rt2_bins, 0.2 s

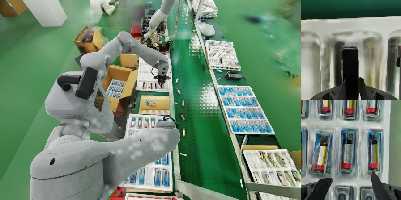R 366 -110 210, 1 21 -98, 100 -3 0, 44. L 400 416 33, 0 0 -100, -100 3 0, 15. Camera 307 -283 917, -1 52 -86, 100 0 -1

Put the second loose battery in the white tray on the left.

0 129 127 128 127 128 127 119 128 128 128 128 127 128 163
